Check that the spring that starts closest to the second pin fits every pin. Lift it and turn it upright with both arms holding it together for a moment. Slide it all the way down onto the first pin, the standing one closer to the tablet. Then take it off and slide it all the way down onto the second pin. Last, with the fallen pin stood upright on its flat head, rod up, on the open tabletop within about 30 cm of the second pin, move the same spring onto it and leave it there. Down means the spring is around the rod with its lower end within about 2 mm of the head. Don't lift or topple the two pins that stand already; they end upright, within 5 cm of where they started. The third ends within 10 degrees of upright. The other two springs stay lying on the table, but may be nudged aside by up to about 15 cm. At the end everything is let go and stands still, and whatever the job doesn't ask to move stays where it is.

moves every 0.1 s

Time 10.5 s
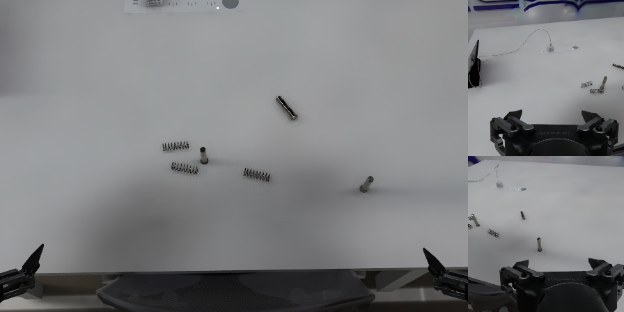C568 R583716297477561576596500529102e581671152 L414710297520557580597502475102e414665149

L506502503499502501500
L512504505499504502500
Re511490498 L524506511498510503494
Re514487497 L531509514496514505494e448491523
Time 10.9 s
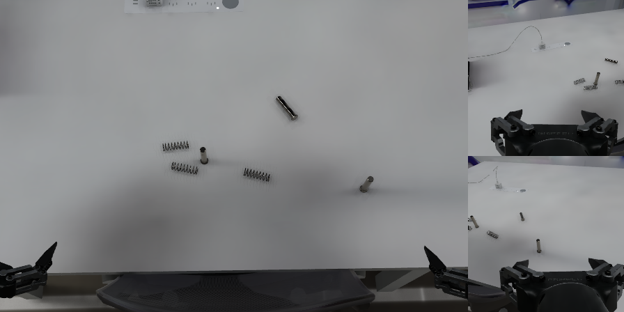C568 R583716297478561576596499529102e582670152 L421712300525560576594505466099e407665153

R499502498 L533510516496515506488e439488532
L534512513495515506488
L524508509496511504489
Re515486498 L523506511497510504488
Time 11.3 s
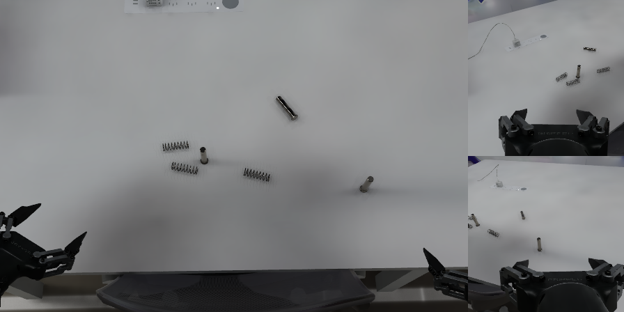C568 R583716297477561576596500529102e584668152 L433715305534566567585509448084e387663167

Re517484498 L528510513497511504488e456489544
R500502498 L527508513498511504492e455483547
L527510511496511505488
L530510513496511505490
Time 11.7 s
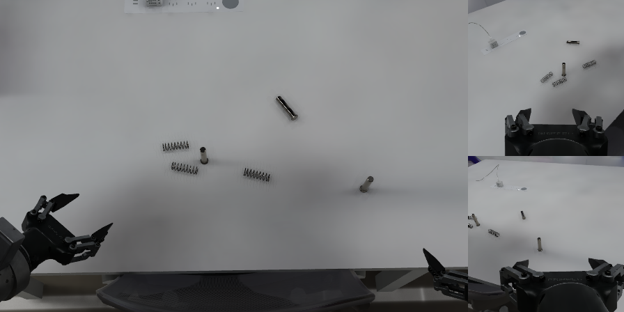C568 R583716297477561576596499529102e587665151 L445718310539571559576511436070e373658186

Re515486499 L530508515497512504493e463476568
Re517483499 L529511513496511505489e468471572
R499502498 L528512515497511506491
L530512514497512505493
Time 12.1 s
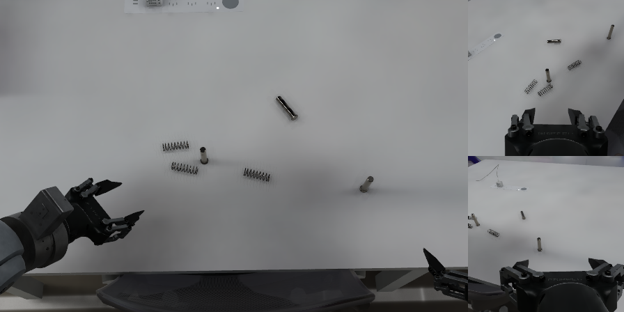C568 R583716297477561576596499529102e591662151 L458722315544576548563512423058e362650214

L516508509498507503500e494486543
Re515485501 L516508511498507504490e498486546
Re517483501 L524511513497509505494
L530512517497511505494e507481572
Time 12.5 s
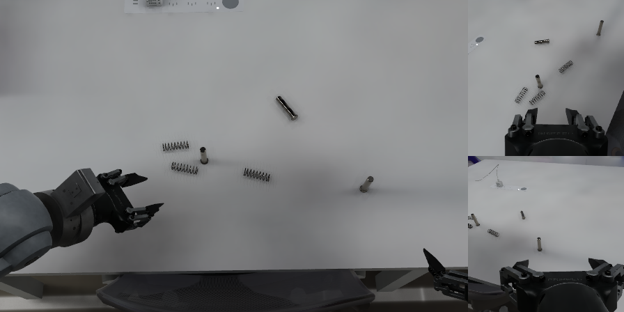C568 R583716297477561576596499529102e594658151 L467725319546579541554512417050e362645234

L520509512497508504500e506483552
L520510514497509505494e511483554
Re514486502 L525512516497511506491
Re516483502 L529512515497512505493
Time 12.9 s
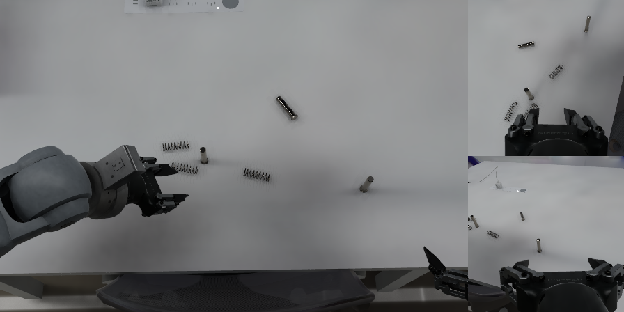C568 R583716297477561576596500529102e596656151 L478729323546583531541511409043e368640256

L526513516497511505493
L526515517497511506500e530487553
L524513516497510506500e530486547
Re513487503 L523513516497511506500
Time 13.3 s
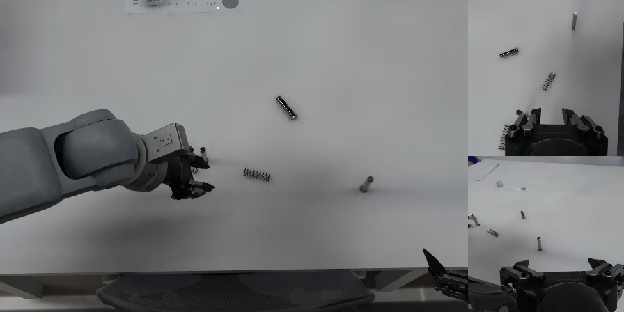C568 R583716297477561576596500529102e597654151 L489734328544588519524509403038e380636276

Re514485503 L524516517497513506500
L519513515498510504500
L516513515497510505500e537482534
L516516513496512506500e543478535
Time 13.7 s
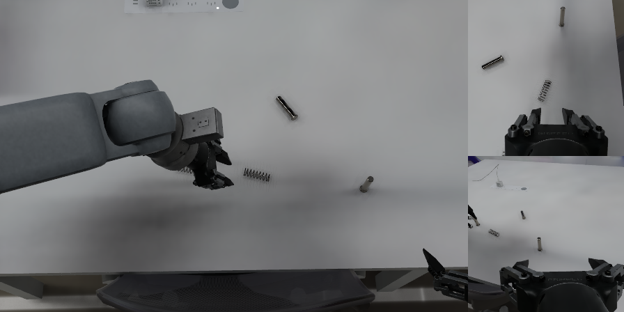C568 R583716297477561576596500529102e600651152 L499740331541591507506505400038e394633289

Re511489503 L515511514498510505500
Re512487504 L506513512499506504500
L505513508499505503500
L507511506499505503500e526489514
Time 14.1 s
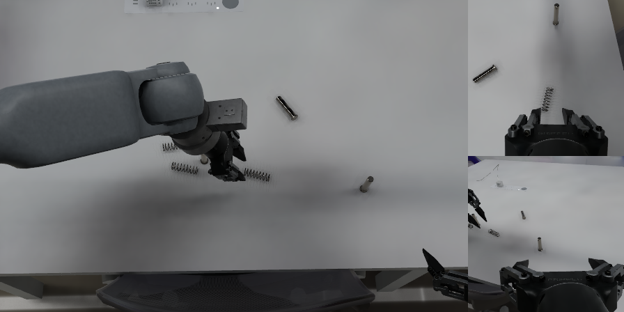C568 R583716297477561576596500529102e603649152 L504744334537593500496502400038e406630297

L505510505499504503500e525487513
L502507507500504502500
Re510490504 L500505505
Re510489504 L500505503
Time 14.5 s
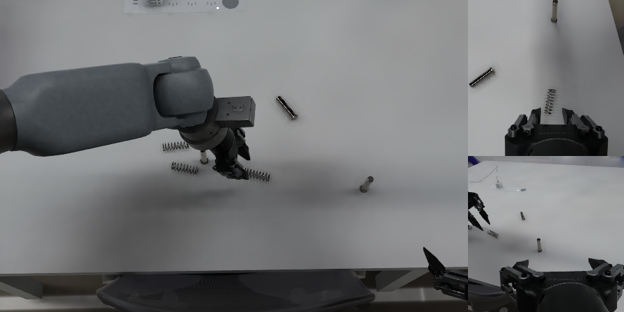C568 R583716297477561576596500529102e604647153 L505746336535594499491502400038e412627300

L502506501499501501500e512493505
L502507500e514492506
L500505504
L500505504501501501500
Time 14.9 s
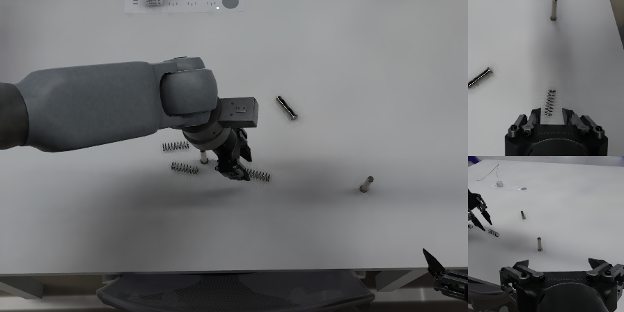C568 R583716297477561576596500529102e605646153 L506748336534594497490501400038e416625301

Re508492503 L501504501
Re507492503 L501503499
L499502499e504497501
L499502499e504497501
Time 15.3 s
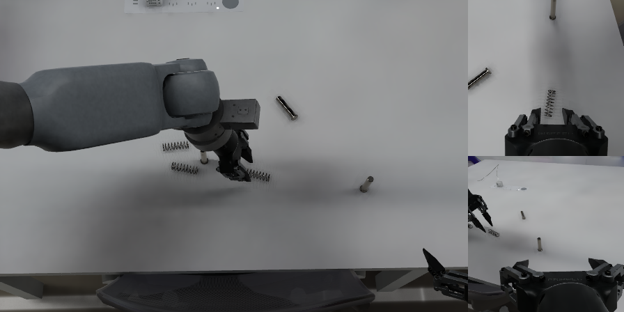C568 R583716297477561576596500529102e606645154 L506750336534594497489501401038e417625302

hold
L501499502
hold
hold
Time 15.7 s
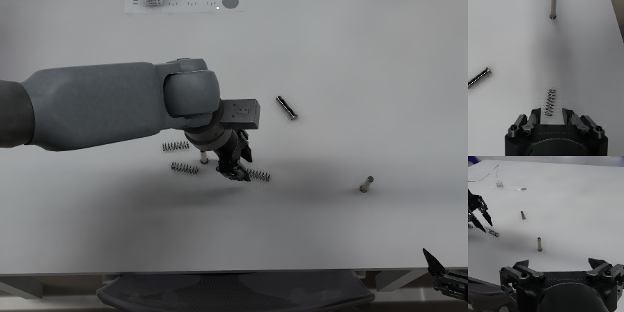C568 R583716297477561576596500529102e606644154 L506750336534594497489501401038e418625302

hold
hold
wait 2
L500502501
L501505501
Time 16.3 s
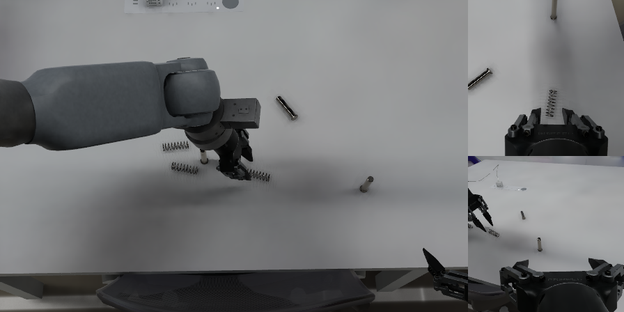C568 R583716297477561576596500529102e607644154 L506750337534594498489501401038e418625302

L501507501499499500500
L501509499
L501508499
L501507499
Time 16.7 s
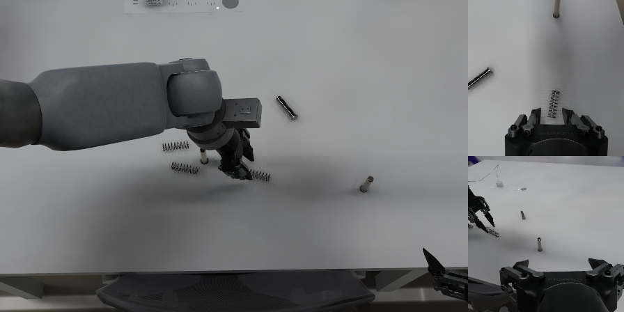C568 R583716297477561576596500529102e607644154 L507752337534594497490501400038e419626302

L500507498500499500494e505499502
L499508498500499500494e505499502
L499507498500500501495
L500505500
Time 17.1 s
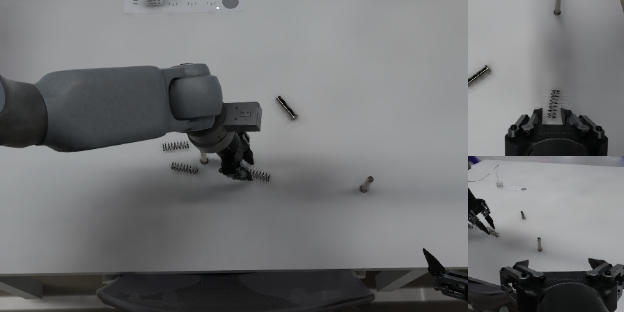C568 R583716297477561576596500529102e607644154 L507754337534594498491501400032e421626303

L500506499
L499507498
L499507498
L500505498
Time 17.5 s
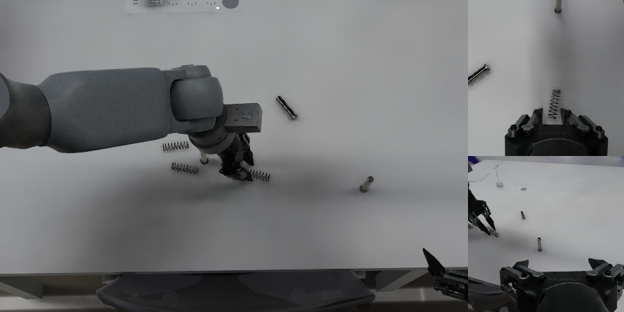C568 R583716297477561576596500529102e607644154 L507756337534594498491501400031e421627303

L499505498
L500505498
L500500500
hold
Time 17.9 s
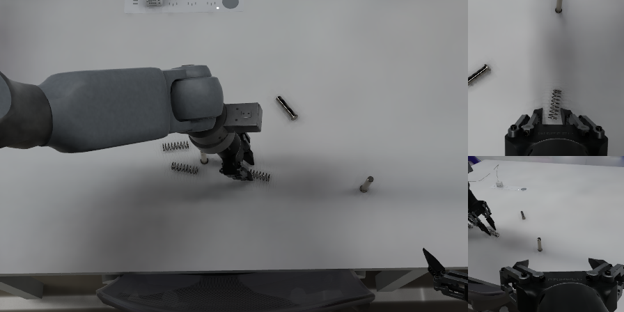C568 R583716297477561576596500529102e607644154 L507756338534594498491501400031e422627303

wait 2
L500501500500500500494
L500501500500500500494
L500500500500500500488
L500500499500500500488
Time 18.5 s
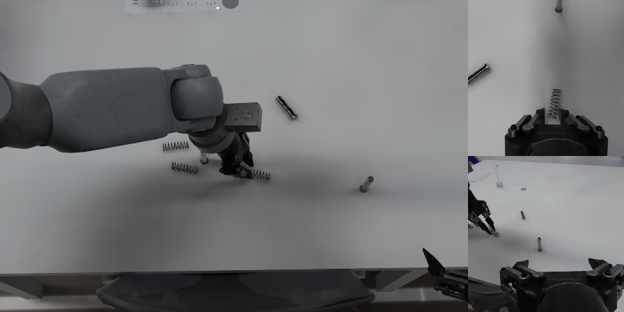C568 R583716297477561576596500529102e607644154 L507756338534594498491501400021e422627303

L500500499500500500488
L501500500500500500490
L500500500500500500491
L500500500500500500494
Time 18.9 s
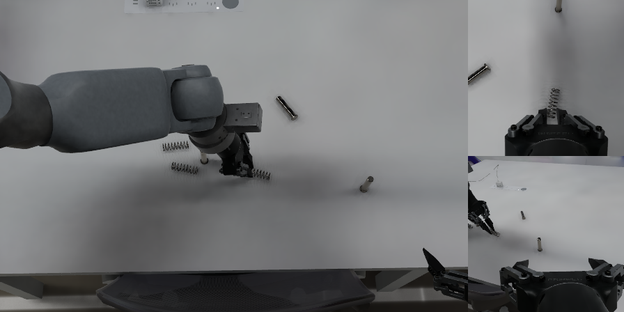C568 R583716297477561576596500529102e607644154 L507756338534594498491501400017e422627303

L500500500500500500494
L500500500500500500504
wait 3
L501494500500500497500
L501487499500500495500
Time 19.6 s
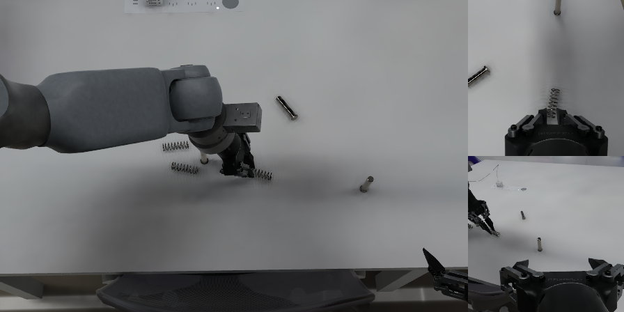C568 R583716297477561576596500529102e607644154 L507755337536593497491501400017e420627302

L501476499500499490500
L504467499499500486500
L503467498499500484500
Re505495502 L505469497499500483500
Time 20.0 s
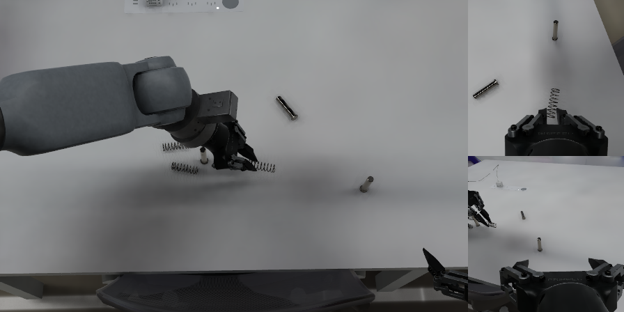C568 R583716297477561576596500529102e607644154 L509743337554584496491501400017e408626298

Re506494503 L505472495499499483500e467510482
R499500500 L506474494499499483500e470515482
R492496504498499500494 L507477491498500482500
R484493507496498500494 L508477493498500482500
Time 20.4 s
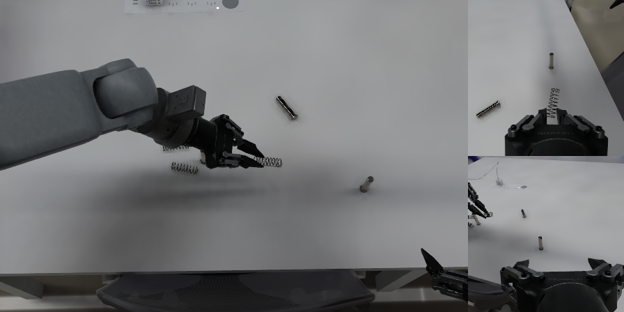C568 R581716297477563574596501529099e610643156 L512732334573568495492501400017e397630292

R474486512496495500488 L506481495499499484500
R469484514495494500488e535498535 L504484496499499486500
R471484514495495500488e537493539 L504487495499500489500
R470485513495495500488 L504488496499500490500
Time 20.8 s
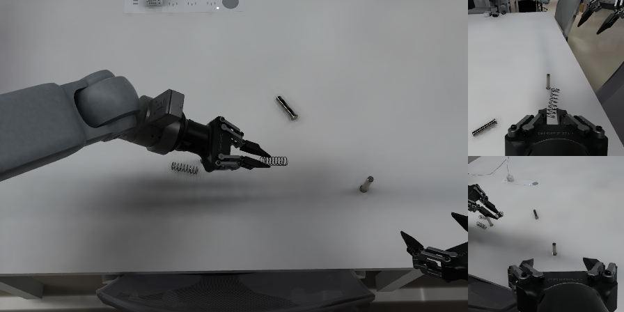C568 R571711302472569567594504534084e621643169 L515726332585553494492501400017e393635288

R469484514495495500488 L504487497499499489500
R467483514495494500488e537488557 L503489497499499488500e492518490
R467483514495494499488e540472567 L503490496499500488500e494519490
R468486513495494498488 L504489497499499488500
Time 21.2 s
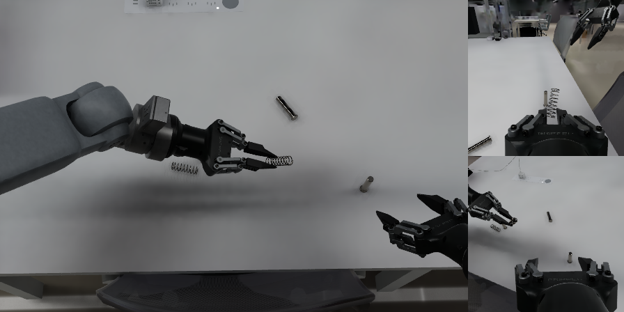C568 R558705307468574559592508539069e635639190 L517720330592538493492501400017e391641285

R469486513495495499488 L503489498499499489500
R469487513495495499488 L503490497499500489500
R470487515495495499488e512457574 L503490497499499488500
R472489514495495499488 L504491497499499489500
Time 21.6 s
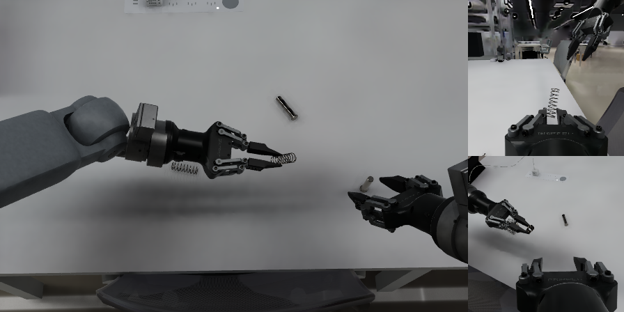C568 R545699312464578550589512544053e642626218 L518716328597522494493501400017e390647283

R472491515495495499488 L504492496499500489500
R472492515494496499488 L504491498500500488500e503524492
R474491516495496499490 L503493498500500489500e502526490
R484494512497497499494 L502496499499499494500
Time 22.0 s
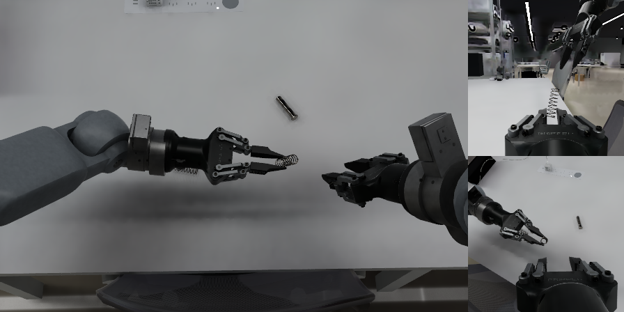C568 R535696317461582542586516549039e639612240 L520713326600507493493501400017e392655280

R487498510497498499500e486471531 L503494500499499494500
R486500509496498499500e484469531 L503492499500500493500
R488501510497498498500 L503496497500500494500e503518491
R490502508497499499500 L502496500500500495500e501518490
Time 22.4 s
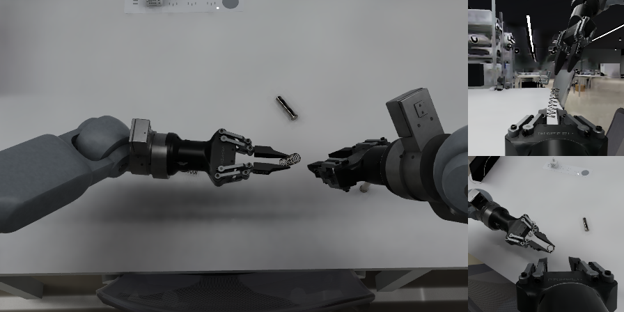C568 R529695320460584537584518551037e634602251 L521710326600498493493501400017e392660278

R491502506498499500500 L501495500499499496500
R493502505498499500500e489482513 L501496501500499497500
R494502503e488480512 L501496499500500497500
R499501503 Le501512492
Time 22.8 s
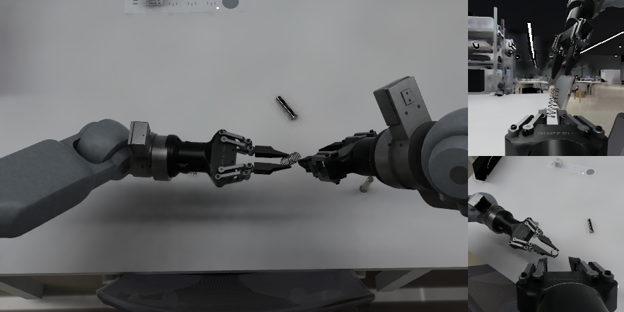C568 R526695321459585534583519552037e630597256 L521709325600495493493501400017e393663277

R499503502499500500500 L501498499500500498500e501515490
R497503503 L502495500500499496500
R496504504498500499500e488484512 L502495499500500496500
R496504503e486481511 L502496499
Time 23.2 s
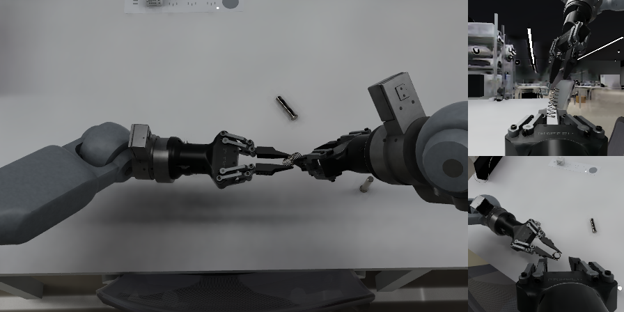C568 R524695322459585532583520552037e628594258 L522708325599490493494501400017e394667274

R500502503 L501498500
R501502501 Le500507495
Le501507495
R500502500
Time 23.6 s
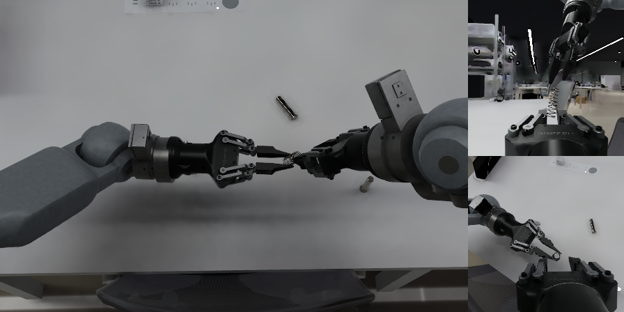C568 R524695323459585532583520552037e627591259 L522707325599490494494501400017e394669273

R501502500
R501502500
hold
hold
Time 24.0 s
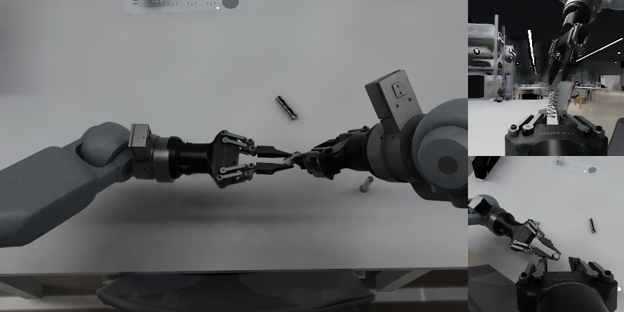C568 R524696323459585533583520552037e626591259 L522707325599490494494501400017e394669273

hold
hold
hold
R499503500503500500500
R497506500505501500500
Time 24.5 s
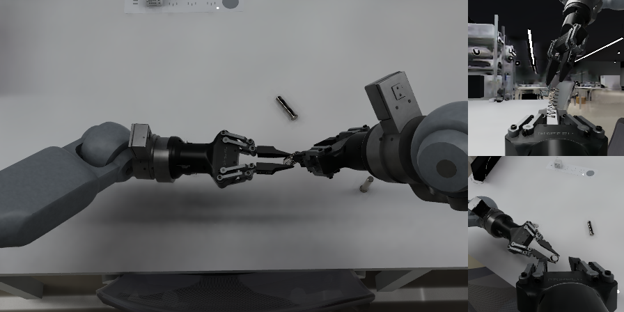C568 R524696324460584536584518552037e626592260 L522707325599490494494501400017e394669273

R494511496507501500494
R493513496509501499494 Le501508494
R494511493505501499493 Le501510492
R495509495501500500495
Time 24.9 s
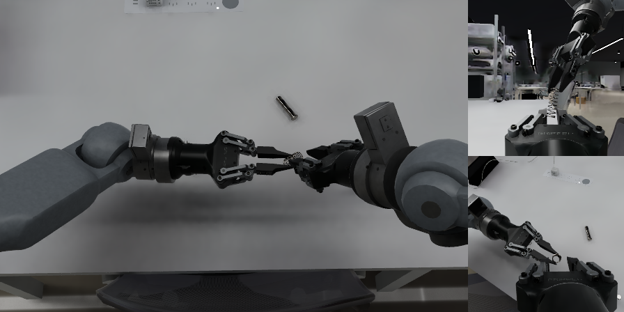C568 R523700323462581544585512551030e625594263 L522707325599490494494501400017e394671271

R496507500
R496506502
R497504502
R497503503 Le502509493
